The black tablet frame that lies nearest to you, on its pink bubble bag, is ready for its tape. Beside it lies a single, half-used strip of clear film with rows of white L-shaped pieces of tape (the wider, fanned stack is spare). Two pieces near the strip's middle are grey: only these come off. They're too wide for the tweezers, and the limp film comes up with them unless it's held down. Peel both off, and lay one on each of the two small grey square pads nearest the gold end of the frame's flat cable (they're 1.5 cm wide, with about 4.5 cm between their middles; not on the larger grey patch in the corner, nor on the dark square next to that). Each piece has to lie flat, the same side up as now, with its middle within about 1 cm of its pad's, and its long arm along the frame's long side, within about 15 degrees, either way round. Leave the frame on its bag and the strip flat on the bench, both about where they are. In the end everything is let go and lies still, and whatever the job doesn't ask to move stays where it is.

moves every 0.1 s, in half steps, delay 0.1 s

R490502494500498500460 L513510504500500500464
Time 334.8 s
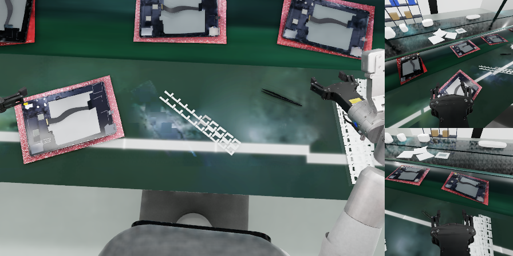C577 R586687323482559578597500523071e576680203 L395661306534559573591497459070e391663194

R480506488500496500460 L526518511500500500464
R459510478500490500460 L552532518495504503474
R447512471500486500461 L568542523488506508492e485486510
R435516462500484500472 L590550526484510513500e474482525
R429518458500482500488 L600558523481514515500
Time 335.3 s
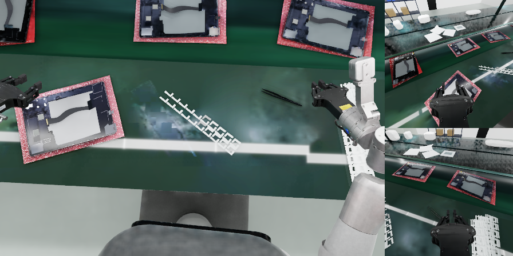C577 R578690319476560577596500529006e574679198 L406668310533564569591498458035e390662197

R423520456501482502500 L609554523482514514500
R423520456501482502500e475494452 L608550521483514515500
R423522456500482500500 L609556511478514518500e426398579
R424522458500482500500 L612558507476514519500e443402608
R423522459500482500500 L615556504477514521500e470426630
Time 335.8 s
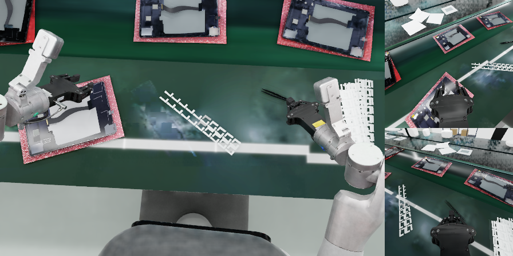C577 R560695309464559572590500544000e569678187 L432681315533577555586500449035e381651211

R423522459500484500500 L615552504478514523500e500452644
R422522462500482500500 L620544501480514522500e523464653
R422522462500482500500e505486466 L628540499480514522500e547476660
R423522465500482500500e509486470 L634538494479516524500e571492659
R423524463500482500500 L635534491481518524500e590496652
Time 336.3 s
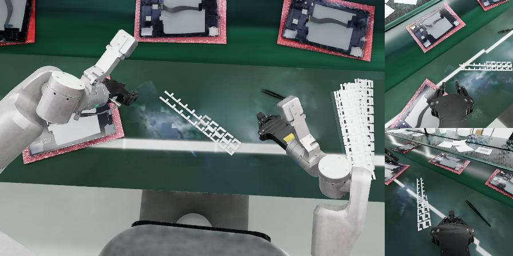C577 R541702300454559566582500557000e567676179 L458693314526589537582500442035e383642239

R423524468500482500500 L633528487483518520500e598490634
R423526468500482500500 L623526486483514515500
R430526473500484500500 L613528480483512515500
R441530477496486502500 L613530475483512515500
R453524484498490501500e511500503 L599530474484512513500e602460571
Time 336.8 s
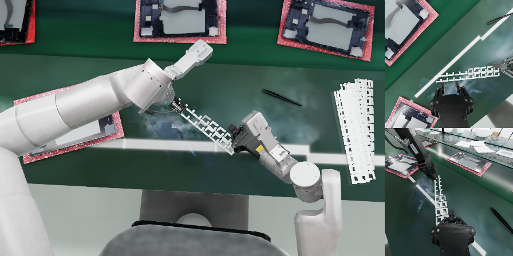C577 R523707293445559559573499569000e567674175 L488702308514597518574501433035e406641268

R463520490498492501500e513500504 L584528475488510511500e592454556
R476516492498494501500 L557522484492508511500
R485512497 L550520483493506508500
R492508497 L532516488494504505500
R496506497 L519510493e529464517
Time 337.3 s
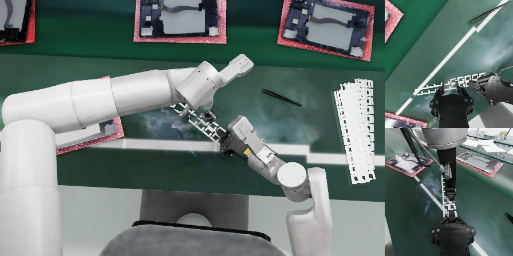C577 R516710291441558556569500572000e568674176 L506708303507600507569500428035e425635279

R500506500 L508504498e514464513
R502506499 L497498508
R502506499
R500504500
R500504500
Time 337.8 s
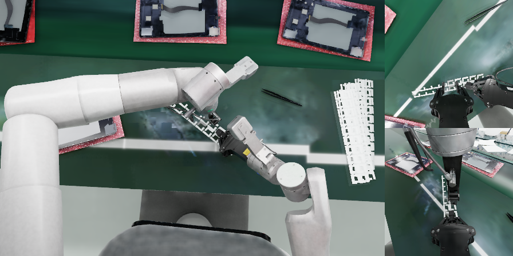C577 R516710291441558556569500572000e568674176 L508709302507600506569499427035e428631281

hold
hold
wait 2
R502504499
R501512497
R503512496
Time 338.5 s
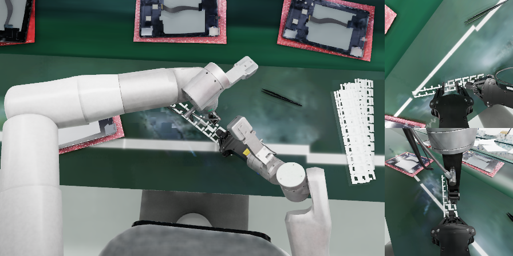C577 R516711291441558556569500572000e568674176 L507709302507600506569500427035e428631281

R501510497
R502508499
R502508499
R502508499
R502508499
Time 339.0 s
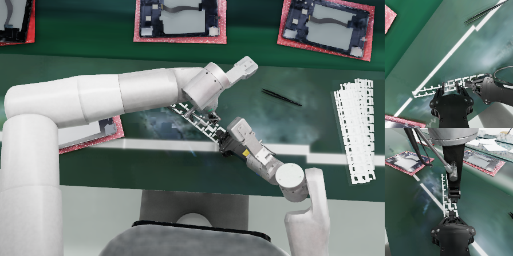C577 R516712290441558556569500572000e568674176 L507709302507600506569500427035e428631281

R502508499
R504508498
R504508498
R504508498
R504508498
R503508496
R503508496 L502504499499498503500
R504506498 L502506499
R504506498 L504506498496498502500
R504508498 L502508499496496502500e514462511
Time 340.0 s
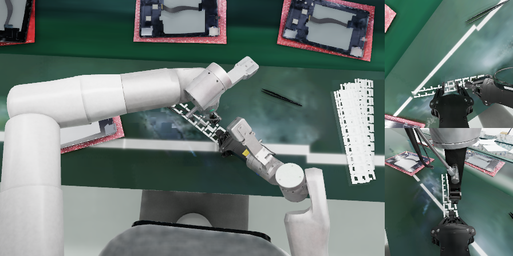C577 R515712291441558556569500572000e568674176 L508710302505600505570500428035e430630281

R503508496 L502508499497496504500e518452513
R503508496 L498504505
R504508498 L501506502
R504508498 L501510497
R504508498 L500508496e506482503
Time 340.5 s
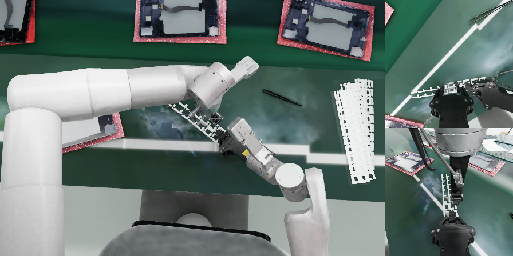C577 R515712291441558556569500572000e568674176 L508711302503600505571501430035e433625283

R503508496 L500508496e506478503
R503508496 L499504503
R504508498 L500506500
R504508498 L501508497
R504508498 L500510496
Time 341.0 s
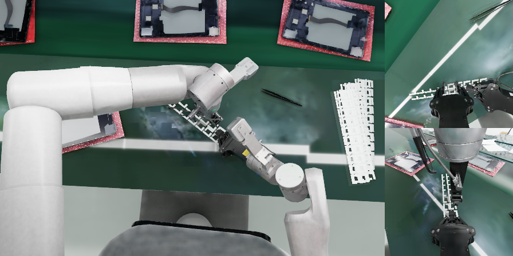C577 R515712291441558556569500572000e568674176 L508713302503600505571501430035e434623283

R503508496 L500510496
R503508496 L501510497
R504508498 L500500500
R504508498
R503508496 L500498500
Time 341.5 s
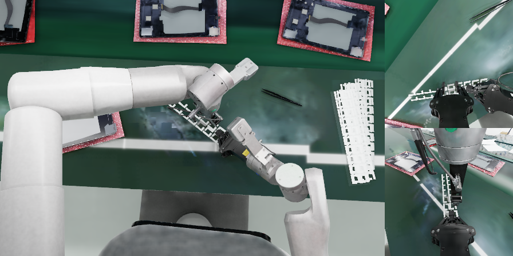C577 R515712291441558556569500572000e568674176 L508714302504600504571500429034e434623283

R503508496 L499500498
R504508498
R504508498 L499502498
R504508498 L499504498
R503508496 L499504498500500500480
R503508496 L499504498500500500480
R504508498 L498504501501500502485
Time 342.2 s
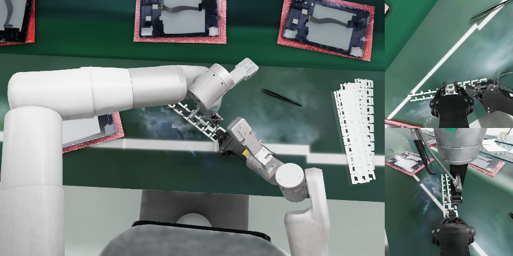C577 R515712291441558556569500572000e568674176 L508714302504600504571500429025e434623283

R504508498 L498502501500500500494
R503508496 L498502501500500500494
R503510496 L498502501500500500494
R504510498 L498498501500500500504
R503510496 L498492501
R503508496 L498488501502500499500
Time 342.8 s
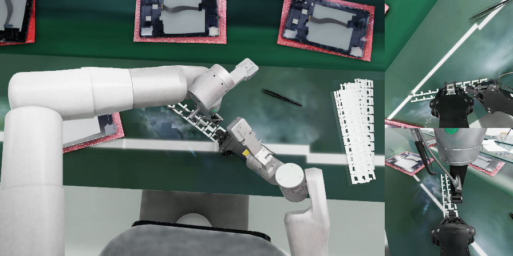C577 R515712291441558556569500572000e568674176 L508714302504600504571500429020e433623283

R503508496 L500484500504500498500
R503508496 L500480500504500495500
R503508496 L501476502503500494500
R503508496 L501478502504500495500
R503508496 L503480501
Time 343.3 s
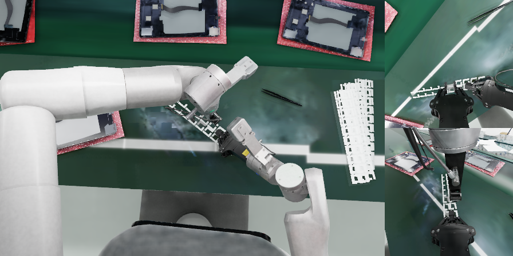C577 R515712291441558556569500572000e568674176 L508710302506600507571501430020e431622283

R503508496 L502488499
R503508496 L503494501
R503508496
R503508496
R503508496
R503508496
R503508496
R503508496
R503508496
R503508496 L483494498503500494500
R503508496 L467488497507500492500
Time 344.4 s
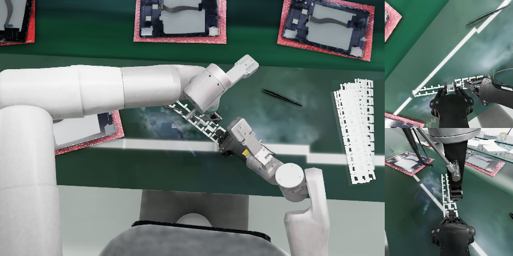C577 R515712291441558556569500572000e568674176 L508708303507599509571501429020e428620282

R503508496 L435484493507496492500
R503508496 L416480490507492492500
R503508496 L389480490505480493500
R503508496 L376480487503472494500
R503508496 L369484487504468498500
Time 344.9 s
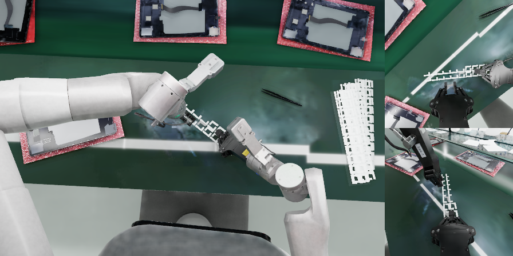C577 R515712291441558556569500572000e568674176 L488703301513598516577500437020e406619273

R503508496 L367490488502468499500
R503508496 L368494485498468501500e406504405
R503508496 L367496486498468501500e415504397
R503508496 L370500484496468500500
R503508496 L370500484494468501500
